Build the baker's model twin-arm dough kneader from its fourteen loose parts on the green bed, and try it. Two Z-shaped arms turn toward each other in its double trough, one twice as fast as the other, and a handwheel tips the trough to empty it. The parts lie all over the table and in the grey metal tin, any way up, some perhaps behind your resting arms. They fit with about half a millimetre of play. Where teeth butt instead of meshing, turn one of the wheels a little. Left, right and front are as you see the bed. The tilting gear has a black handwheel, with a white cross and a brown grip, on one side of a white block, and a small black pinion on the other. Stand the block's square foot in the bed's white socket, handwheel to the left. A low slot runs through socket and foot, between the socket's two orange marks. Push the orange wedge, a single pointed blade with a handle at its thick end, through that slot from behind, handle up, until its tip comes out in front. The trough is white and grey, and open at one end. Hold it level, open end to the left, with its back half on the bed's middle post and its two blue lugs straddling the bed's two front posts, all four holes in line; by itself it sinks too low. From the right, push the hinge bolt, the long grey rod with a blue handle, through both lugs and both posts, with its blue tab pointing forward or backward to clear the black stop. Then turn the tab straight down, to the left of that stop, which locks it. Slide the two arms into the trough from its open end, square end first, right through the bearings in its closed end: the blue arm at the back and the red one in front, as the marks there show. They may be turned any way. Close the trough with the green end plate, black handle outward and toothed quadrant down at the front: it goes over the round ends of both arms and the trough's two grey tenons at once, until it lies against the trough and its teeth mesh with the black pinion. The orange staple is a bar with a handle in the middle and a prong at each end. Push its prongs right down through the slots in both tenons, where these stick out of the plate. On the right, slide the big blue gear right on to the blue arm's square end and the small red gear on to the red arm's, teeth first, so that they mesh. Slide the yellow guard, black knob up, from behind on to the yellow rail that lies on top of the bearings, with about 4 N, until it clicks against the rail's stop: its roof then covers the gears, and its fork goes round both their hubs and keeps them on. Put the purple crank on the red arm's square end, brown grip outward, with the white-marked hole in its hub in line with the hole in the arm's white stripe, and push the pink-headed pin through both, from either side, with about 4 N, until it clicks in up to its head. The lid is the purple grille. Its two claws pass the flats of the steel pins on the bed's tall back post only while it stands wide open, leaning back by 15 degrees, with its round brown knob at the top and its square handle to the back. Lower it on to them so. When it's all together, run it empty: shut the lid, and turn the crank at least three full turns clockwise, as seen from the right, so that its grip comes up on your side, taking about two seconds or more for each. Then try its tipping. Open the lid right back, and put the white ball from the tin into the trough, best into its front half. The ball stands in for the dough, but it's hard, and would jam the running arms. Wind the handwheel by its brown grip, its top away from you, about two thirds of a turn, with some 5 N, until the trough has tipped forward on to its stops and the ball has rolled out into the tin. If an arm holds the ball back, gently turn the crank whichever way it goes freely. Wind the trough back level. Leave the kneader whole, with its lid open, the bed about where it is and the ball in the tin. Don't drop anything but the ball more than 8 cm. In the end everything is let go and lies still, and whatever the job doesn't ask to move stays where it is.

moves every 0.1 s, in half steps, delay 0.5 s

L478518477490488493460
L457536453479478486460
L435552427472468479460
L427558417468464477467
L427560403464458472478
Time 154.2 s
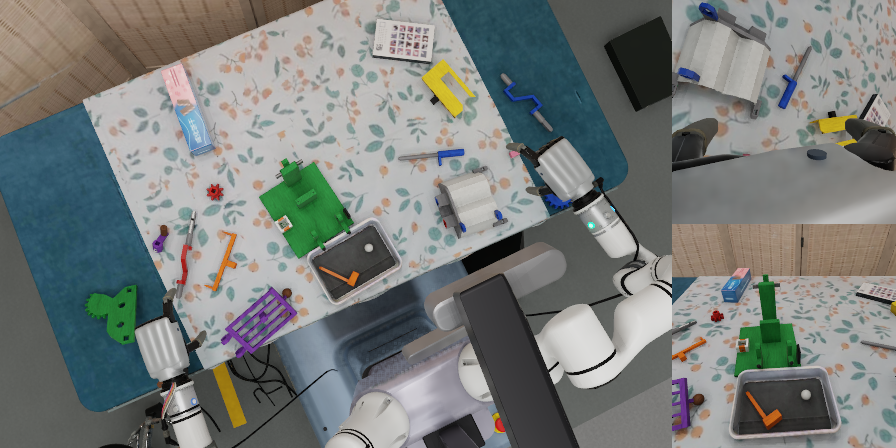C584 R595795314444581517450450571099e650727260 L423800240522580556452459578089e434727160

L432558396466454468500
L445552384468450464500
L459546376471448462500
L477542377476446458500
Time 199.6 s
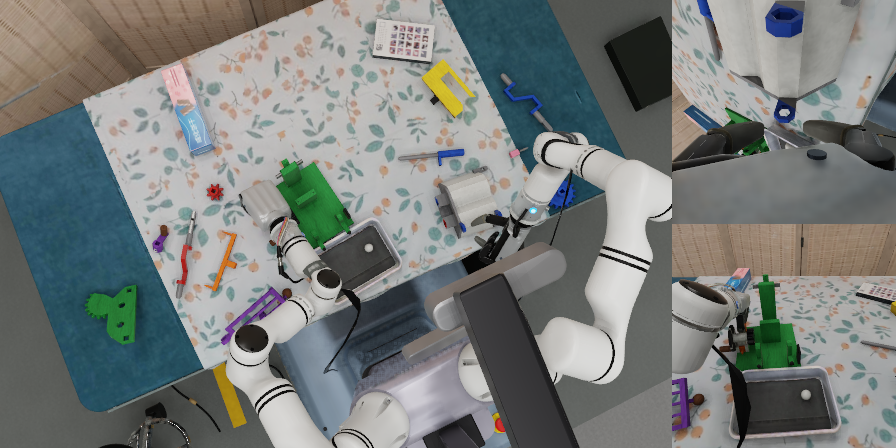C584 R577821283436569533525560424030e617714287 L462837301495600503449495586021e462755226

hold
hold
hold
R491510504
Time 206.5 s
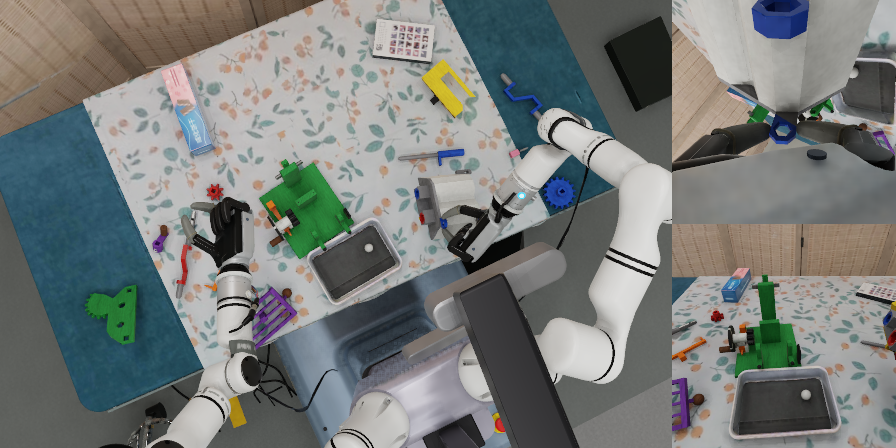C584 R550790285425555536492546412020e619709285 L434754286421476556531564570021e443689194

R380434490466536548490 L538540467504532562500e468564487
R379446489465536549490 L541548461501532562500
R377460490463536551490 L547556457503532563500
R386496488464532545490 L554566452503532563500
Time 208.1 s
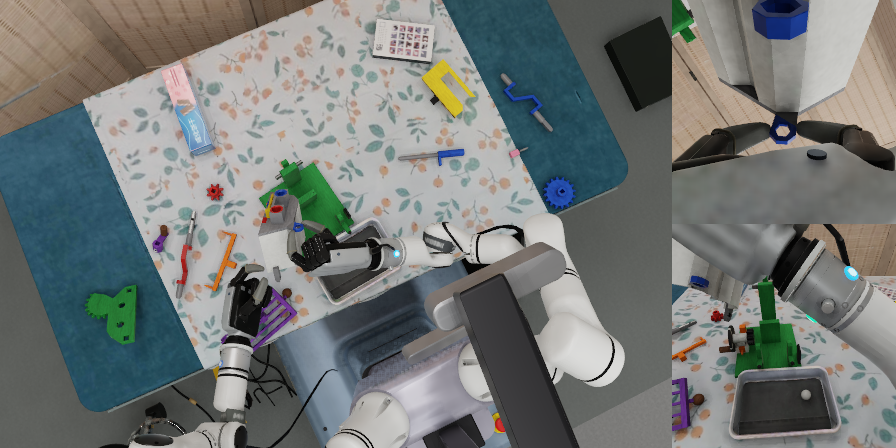C584 R482769280430514570434450444020e598772270 L465784260559454566471565571021e431722188

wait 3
L507494510501502502500
L513488520501504504500
L509490516
L508492514
L510492513498502501500
L512488516
L506494508
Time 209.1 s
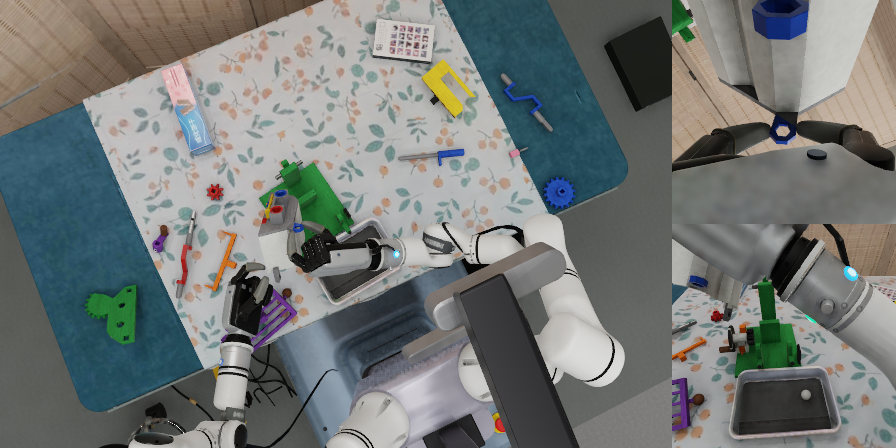C584 R482769280430513570434449444020e598772270 L466783262561455565471563572021e431722189

L506496508
L506496508
L510494510
L510494510
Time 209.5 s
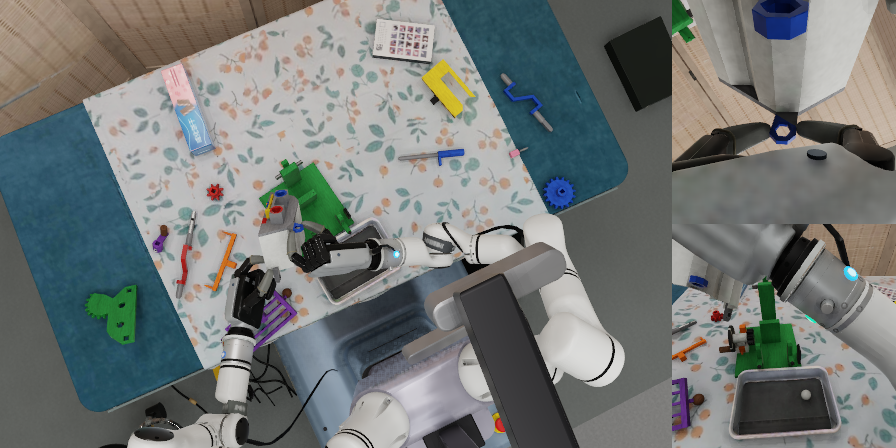C584 R482769280430513570434449444020e598772270 L468781264563455564471563572021e431720191

L509494508
L504498505
hold
L500500500499500498480
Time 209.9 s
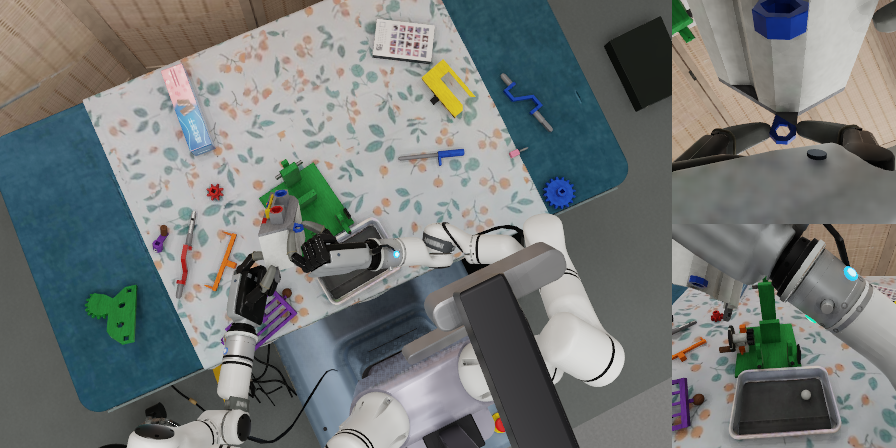C584 R482769280430513570434449444020e598772270 L470780266563455564471563572021e432719192

L501500502499500498480
hold
hold
hold
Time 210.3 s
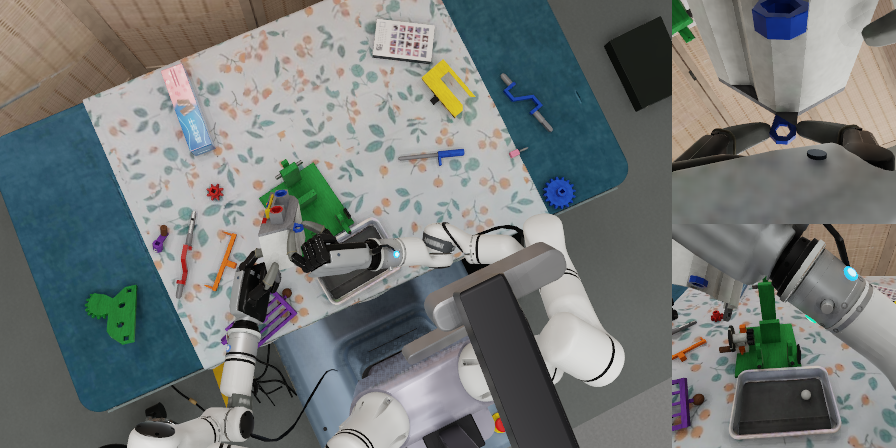C584 R482769280430513570434449444020e598772270 L470779267563455564471563572021e432718193

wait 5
R500500500500500500521
R500500500500500500521
R500500500500500500517
R500502500500500500506
R500502500500500500505
R500502503
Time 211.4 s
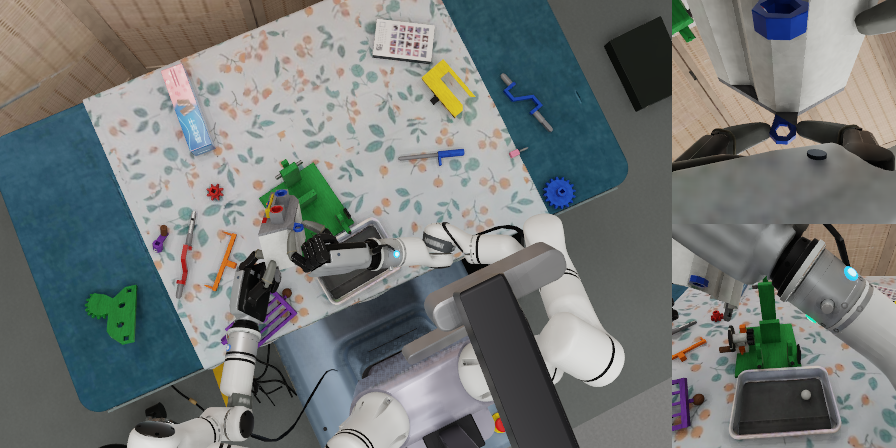C584 R482769280430513570434449444024e598772270 L471779267563456564472564572004e432718193

R500502503
hold
hold
hold
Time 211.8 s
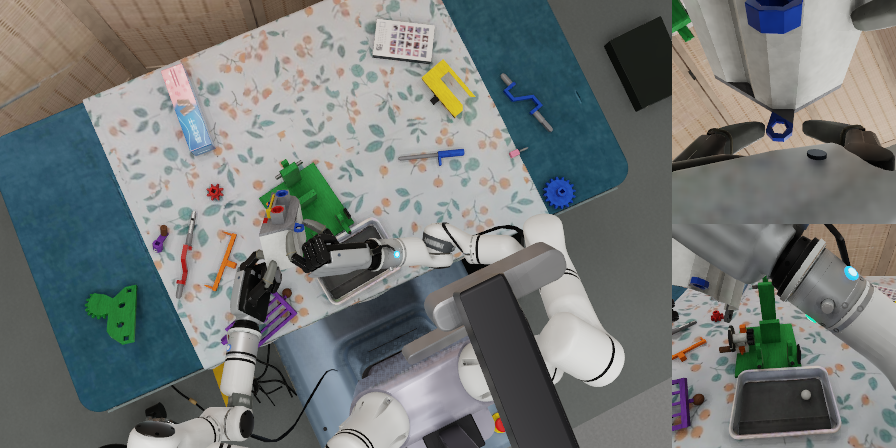C584 R482768280430513570435449444030e598772270 L471779267563456564472564572004e432718193

hold
R517498482
R536494465
R545494453
R546496458
R526500475
R510502493
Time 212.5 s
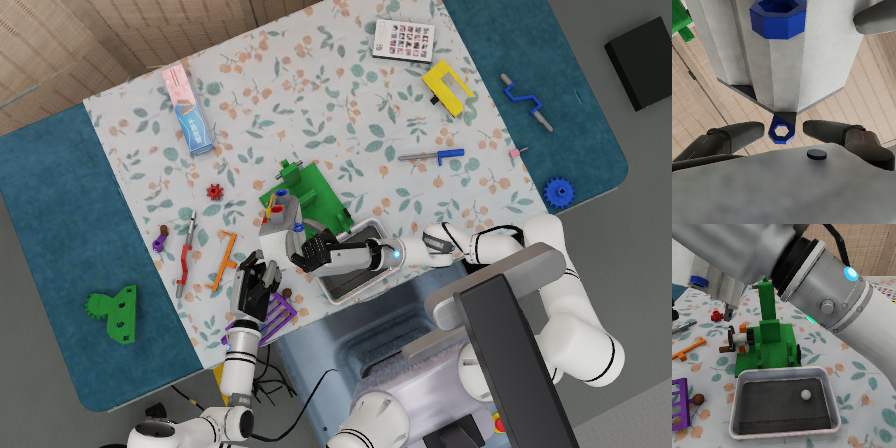C584 R483768279430513570435449444030e600773269 L471779267563455564472564572004e432718193

hold
hold
hold
hold
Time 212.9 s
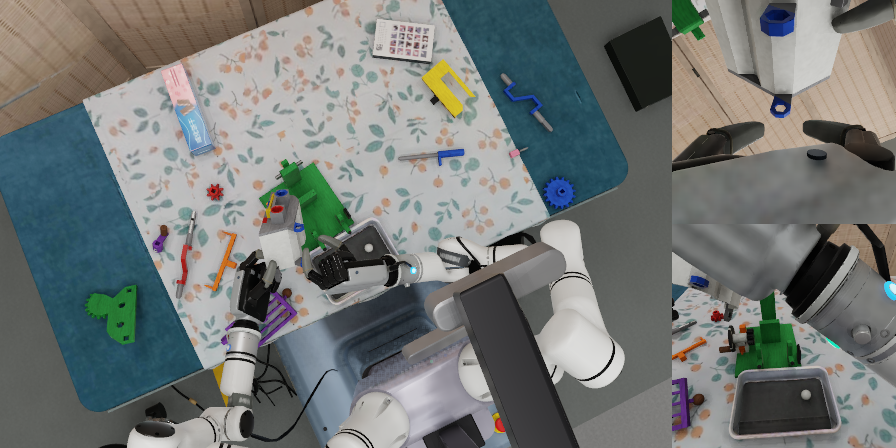C584 R490767271430513570435449444030e607774267 L471779267563455564472564572004e432718193

R500502493513500490500
R499502486527500482500
R497504480541500474500
R496502478548500471500
R498502474555498466500
R500502473561496464500
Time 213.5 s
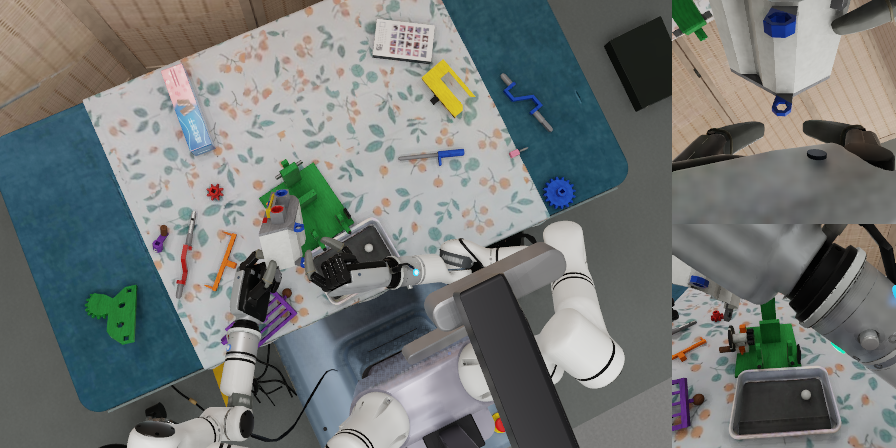C584 R491767271430512571433452442030e609772268 L471779267563455564472564572004e432718193

R509502478565494463500
R518502487566492465500
R525502494569490468500
R530500497570488470500
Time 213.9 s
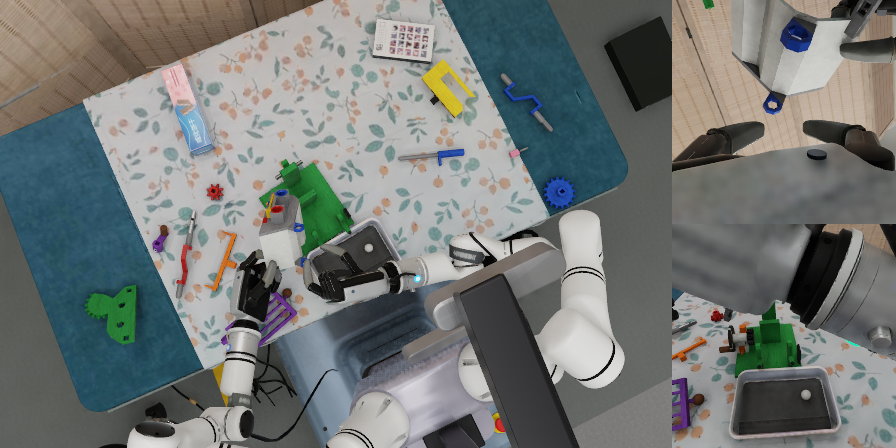C584 R490768266432502573427487432030e614764273 L471779267563455564472564572004e432718193

R535510503568486471500
R539518508568484471500
R548542517568482471500
R551556521568480471500
